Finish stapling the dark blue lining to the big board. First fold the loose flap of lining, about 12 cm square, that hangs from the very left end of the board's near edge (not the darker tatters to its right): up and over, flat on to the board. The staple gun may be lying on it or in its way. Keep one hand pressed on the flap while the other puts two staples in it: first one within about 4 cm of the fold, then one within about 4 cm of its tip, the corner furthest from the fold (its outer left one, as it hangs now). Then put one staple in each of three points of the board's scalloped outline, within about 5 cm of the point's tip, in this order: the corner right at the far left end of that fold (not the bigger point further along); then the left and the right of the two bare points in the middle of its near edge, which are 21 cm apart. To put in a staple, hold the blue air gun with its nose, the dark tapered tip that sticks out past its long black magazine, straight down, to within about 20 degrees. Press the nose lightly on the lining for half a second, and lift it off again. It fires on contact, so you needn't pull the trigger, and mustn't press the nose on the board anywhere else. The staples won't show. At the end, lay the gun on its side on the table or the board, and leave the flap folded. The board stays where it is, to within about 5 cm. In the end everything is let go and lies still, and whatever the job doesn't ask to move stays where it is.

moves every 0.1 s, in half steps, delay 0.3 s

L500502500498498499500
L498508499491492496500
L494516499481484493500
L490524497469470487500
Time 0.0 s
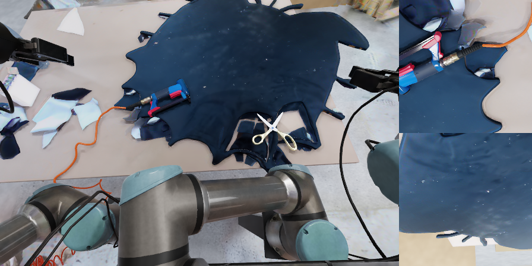C567 R593582323506555583400499508087 L408578333504586550400501507088

L487532496455458482500
L481540493443442476500
L477546489429428472500
L471548486417412468500
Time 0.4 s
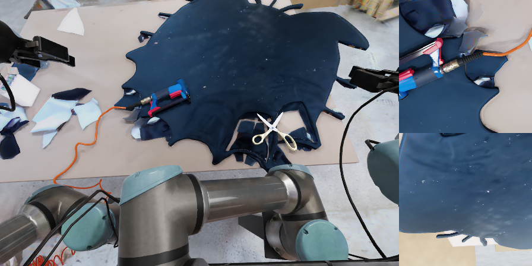C567 R593582323506555583400499508087 L407580333504590544400504501088

L469546482408398466500
L467540481399386466500
L464532482392374467500
L461522488385364470500
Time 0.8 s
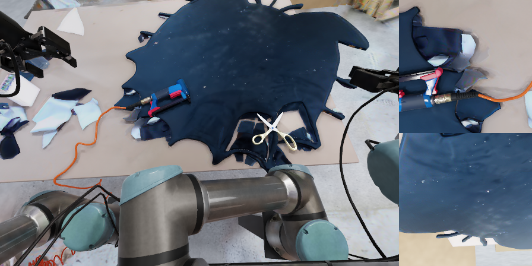C567 R593582323506555583400499508087 L405585331505598519405511471088

L457510497378358471500
L452500507372354475500
L446492520368352478500
L436486535365354480500
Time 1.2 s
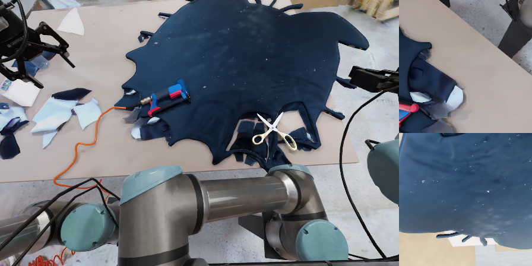C567 R593582323506555583400499508087 L401590329520596481433499426088

L427482549364360482500
L416482561364368482500
L407484570367378481500
L399490573372390479500
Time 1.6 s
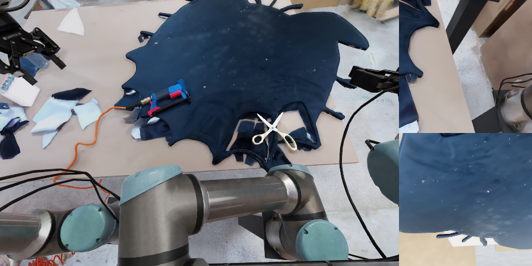C567 R593582323506555583400499508087 L395590331549574455483457411088

L395496573381402479500
L397500570393416481500
L404504560409430482500
L418506549425446485500
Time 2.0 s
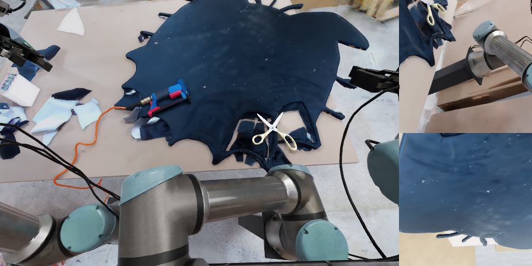C567 R593582323506555583400499508087 L385588338579543456517416448088

L438506536445460489500
L457506524464476491500
L475504514480486495500
L488502507490492497500
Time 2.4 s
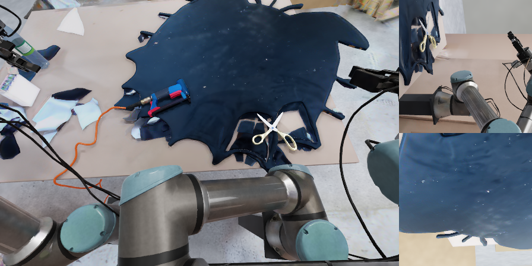C567 R593582323506555583400499508087 L373588346593522470520402491088

L494502504496496500500
L496502503
hold
R499498502
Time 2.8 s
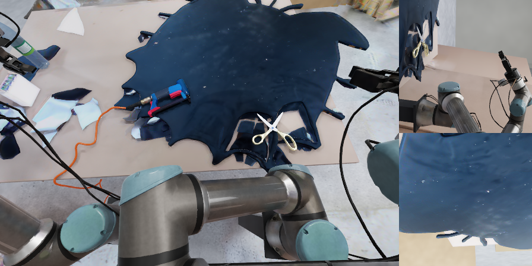C567 R593582323506555583400499508087 L369588348596516475517402504088

R496496503497494501500
R490492506494488499500
R486488511489480499500
R478482518486472497500
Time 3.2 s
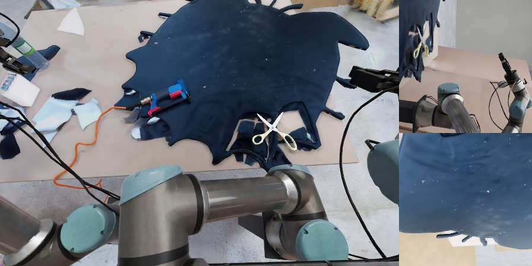C567 R593582323506555583400499508087 L369589348596516476518402505088

R474480525479462497500
R471480537476454495500
R468482551472446493500
R465488567470438489500
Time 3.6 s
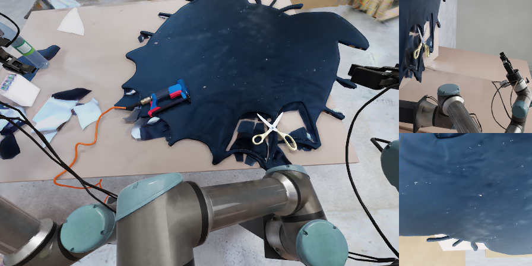C567 R591581324500558581400499501087 L369589348596516476518402505088

R459498587467432486500
R452512608466424483500
R437530632464420478500
R420550654465414476500
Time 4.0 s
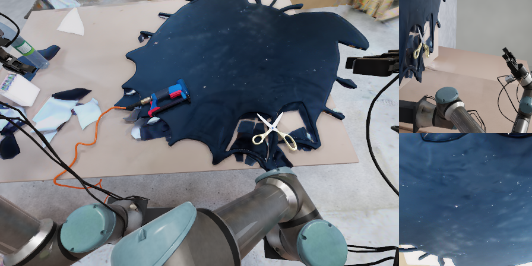C567 R588578329485567573402501479087 L369589348596516476518402505088

R394572675465410472500
R362594691467406468500
R383580652475428474500
R353600658478426472500
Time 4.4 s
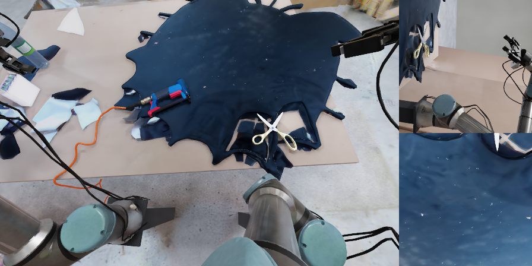C567 R581581343470578554414502449087 L369589348596516476518402505088

R319620659479424470500
R350600624484440474500
R309624629485432472500
R271648626485426468500
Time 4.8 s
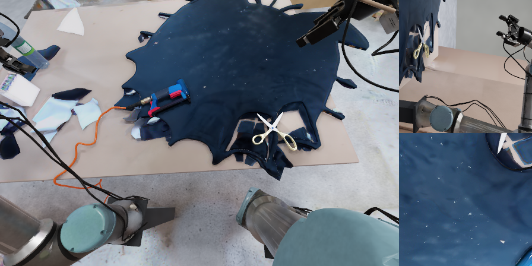C567 R566591363465588533437503423087 L369589348596516476518402505088

R310622596488440474500
R270648592490434471500
R325612561493452479500
R285638557494444475500
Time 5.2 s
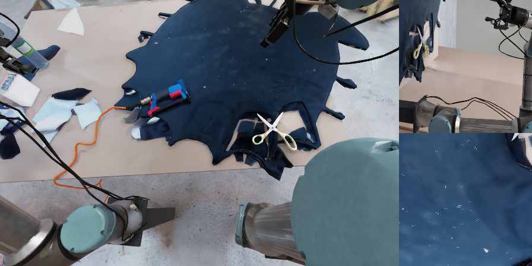C567 R544606380468593517461503408087 L369589348596516476518402505088

R335606537495458482500
R291634531495448478500
R255660518497442474500
R297632509497452479500
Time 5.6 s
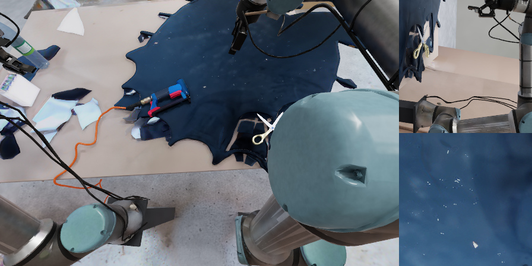C567 R520621389476597507484503401087 L369589348596516476518402505088

R271652494499448475500
R332612489500462482500
R312626474501458480500
R302636463501456480500
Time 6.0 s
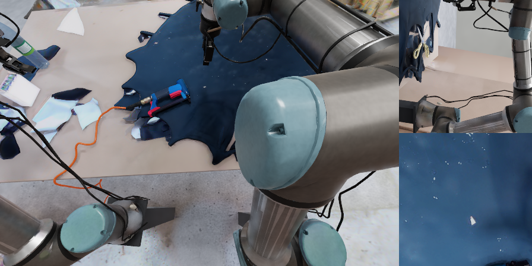C567 R495637392484599501506502400087 L369589348596516476518402505088

R295644450502454479500
R338614458501464485500
R355606455501466485500
R381588457502472487500
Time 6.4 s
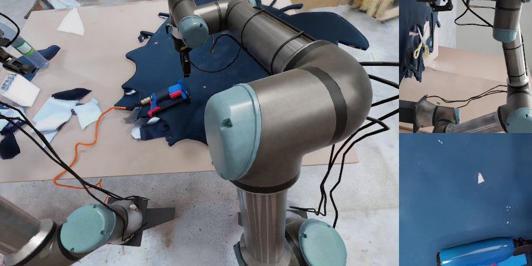C567 R472652389493600499523500403087 L369589348596516476518402505088

R409570464501478489500
R437548474501486494500
R463530484500492496500
R479516492
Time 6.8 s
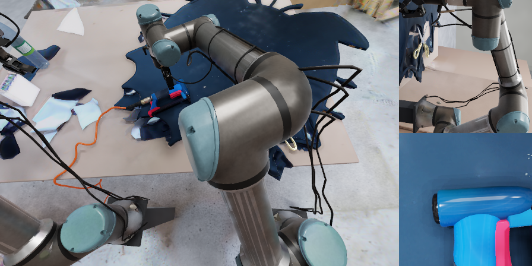C567 R453666384499600498537499407087 L369589348596516476518402505088

R490508497
R496504500
R498504499
hold
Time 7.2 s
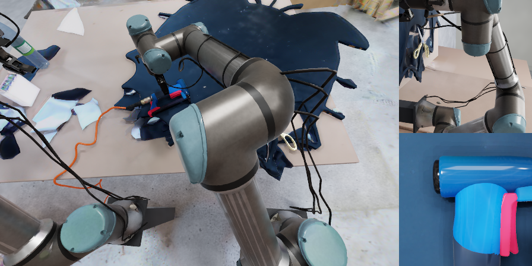C567 R448670381502600499541498409087 L369589348596516476518402505088

hold
hold
hold
hold
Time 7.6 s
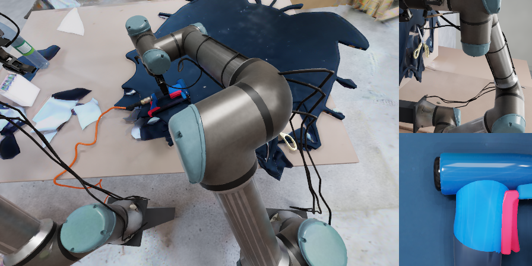C567 R447671381502600499542498409087 L369589348596516476518402505088

hold
R498510499500498500482
R496522498499498502482
R495534497499498502482
R495536497
R495540497497498501491
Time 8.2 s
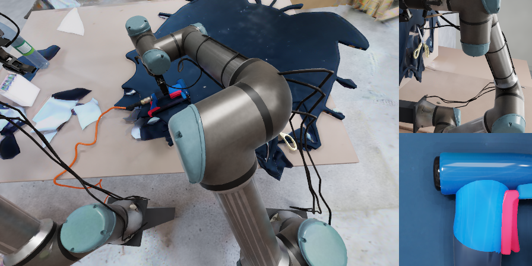C567 R447671381502600499542498409087 L369589348596516476518402505088

R497542496
R497546496
R497540496
R499538497
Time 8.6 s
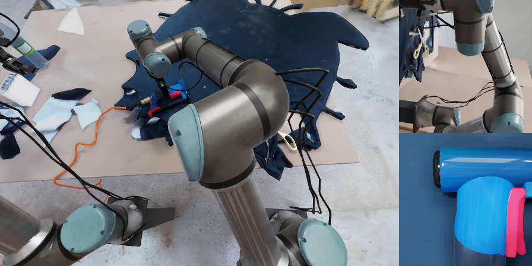C567 R446675381501600498542498409070 L369589348596516476518402505088

R499536497
R499530497
R499524497
R499516497500500500460
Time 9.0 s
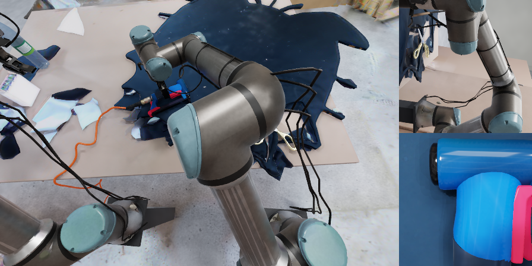C567 R446679381501600498542497410070 L369589348596516476518402505088

R499510497500500500460
R499506497500500500460
R501504498
R501504498500500500460
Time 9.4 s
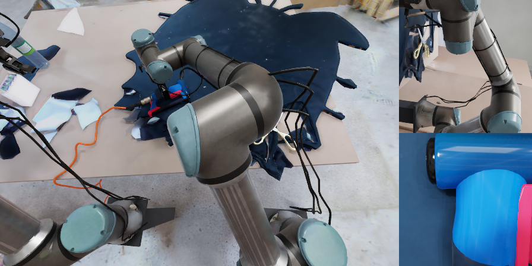C567 R446682381501600498543497410070 L369589348596516476518402505088

R501502498500500500460
R500502500500500500460
R501502498500500500460
hold
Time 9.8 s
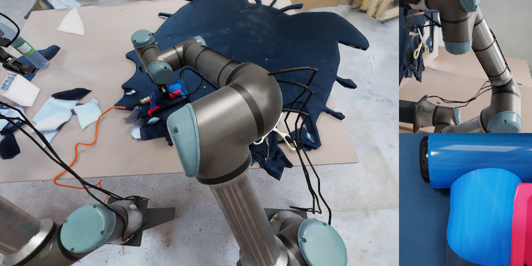C567 R446683381501600498543497410049 L369589348596516476518402505088

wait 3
R501488498
R501472498
R501430498
R500388500
R497350505
R497328505
R498362504
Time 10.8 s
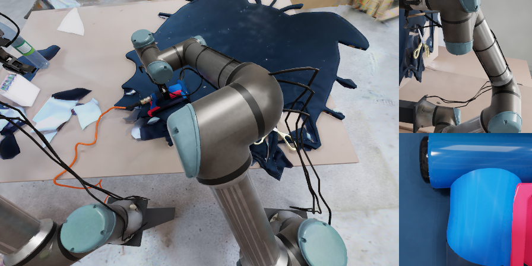C567 R447681380502600497543497410049 L369589348596516476518402505088

R499400502
R499438502
R499464502
R499476502
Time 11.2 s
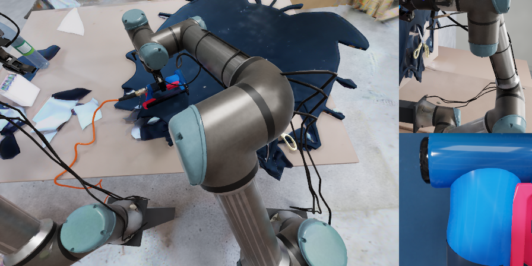C567 R446664381502600497543497410049 L369589348596516476518402505088

R498482504
R498486504
R499492502
R499496502
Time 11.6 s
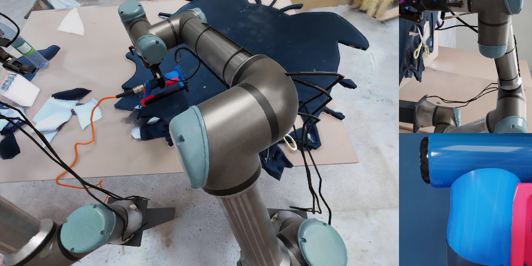C567 R446659381502600497543497410049 L369589348596516476518402505088

hold
hold
hold
R496504503
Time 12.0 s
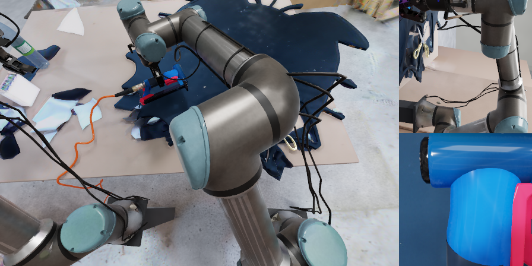C567 R446658381501600498543497410049 L369589348596516476518402505088

R488506507503500504490
R471508517507498508490
R451514527511498514490
R430516539516498521490
R411516550519496529490
R390514560524496537490
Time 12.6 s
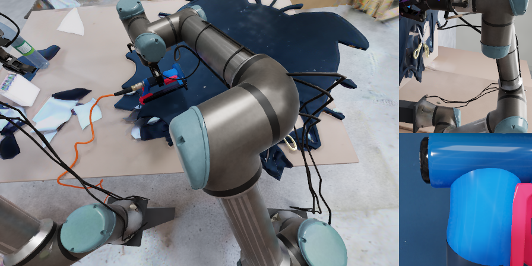C567 R445657382500600499543500410049 L369589348596516476518402505088

R374508565529494541490
R359502569533492547490
R348492568535490551490
R339484564540488555490
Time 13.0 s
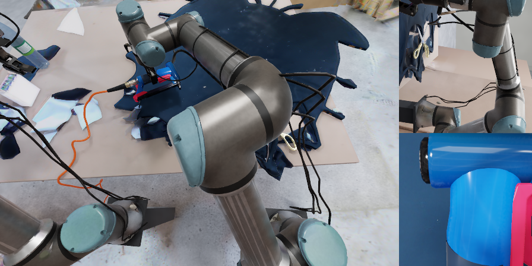C567 R435659388489599507543512411049 L369589348596516476518402505088

R336472557541486558490
R334462548544482560490
R336450535545480562490
R341440520547476563490
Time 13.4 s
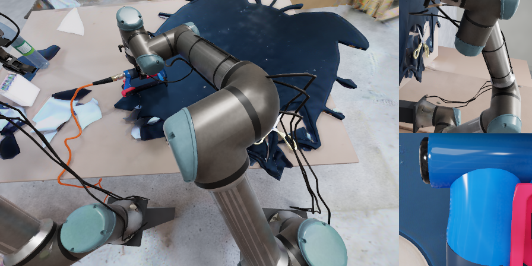C567 R417658396468593521542533416049 L369589348596516476518402505088

R347432503549474564490
R358426486550472562490
R371422468550470560490
R384422450550468558490
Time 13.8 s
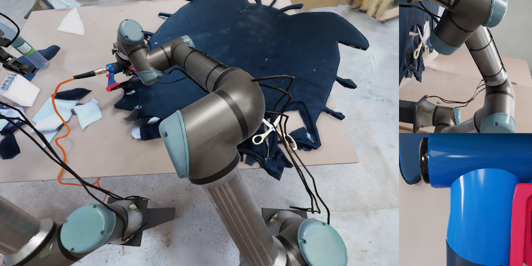C567 R398652401445576533536558427049 L369589348596516476518402505088

R398424434550466556490
R413428419550466553490
R429434409547466550490
R442442400547468545490
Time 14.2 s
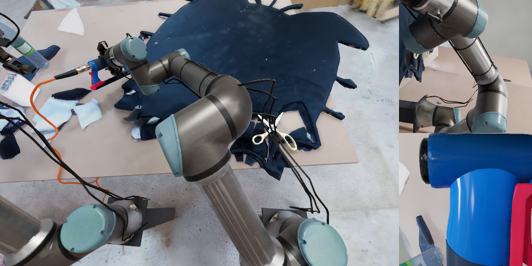C567 R381643399424551539526580446049 L369589348596516476518402505088

R455452396544470542490
R466460396541472538490
R476470399538474532490
R483478407533476528490
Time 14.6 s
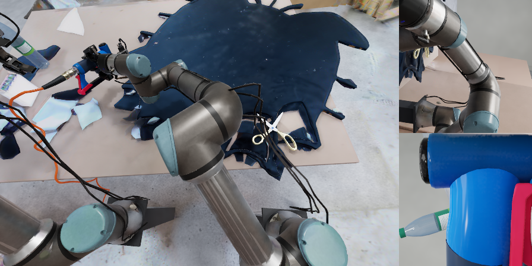C567 R372634389410526535514593466049 L369589348596516476518402505088

R489486419527480522490
R492490434522484518490
R495496451516488512490
R498500468510492507490
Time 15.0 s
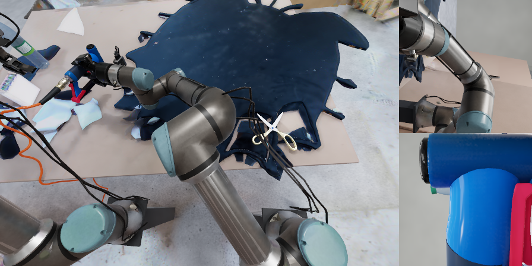C567 R368629377404507528503598483049 L369589348596516476518402505088

R498502481505496504490
R499504488
R500506496
R500506496
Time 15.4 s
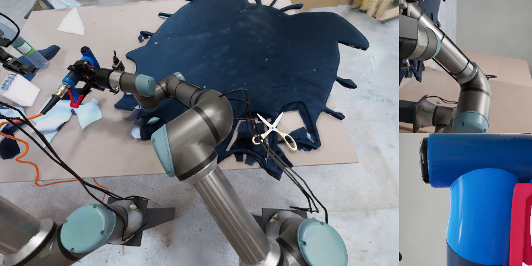C567 R368628371403500523497600491049 L369589348596516476518402505088

R501506498
R501506498
R500504500
hold
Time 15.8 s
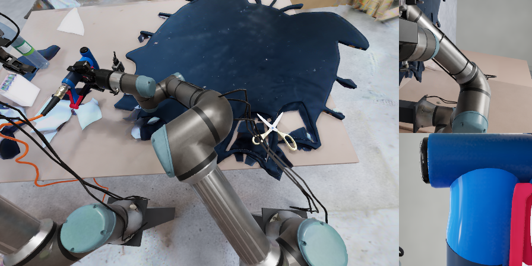C567 R368628370403498522496600491049 L369589348596516476518402505088

hold
hold
hold
L487544522500498500500
